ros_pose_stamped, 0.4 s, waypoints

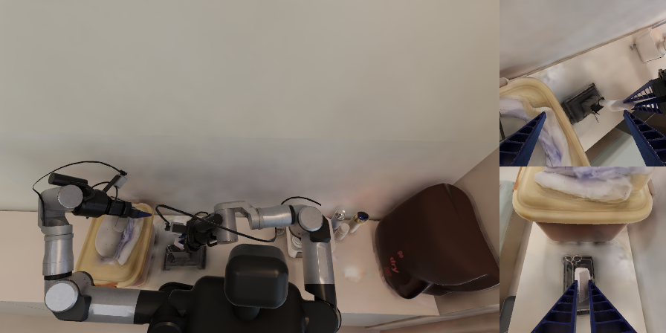R 247 266 240, 0 71 -70, 100 6 6, 15. L 317 409 326, 30 -52 -80, -38 -84 40, 103. Camera -88 -20 1283, 55 4 -84, 6 -100 0
right_pose: {position: {x: 0.2467, y: 0.2657, z: 0.2404}, orientation: {x: -0.626, y: -0.677, z: -0.284, w: 0.263}}
right_gripper: {position: 0.0152}
left_pose: {position: {x: 0.3166, y: 0.4091, z: 0.3261}, orientation: {x: 0.937, y: -0.148, z: 0.199, w: 0.244}}
left_gripper: {position: 0.1034}

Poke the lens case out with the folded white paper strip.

right_pose: {position: {x: 0.2456, y: 0.2655, z: 0.2133}, orientation: {x: -0.626, y: -0.678, z: -0.282, w: 0.264}}
right_gripper: {position: 0.0004}
left_pose: {position: {x: 0.3167, y: 0.4092, z: 0.3261}, orientation: {x: 0.937, y: -0.148, z: 0.199, w: 0.244}}
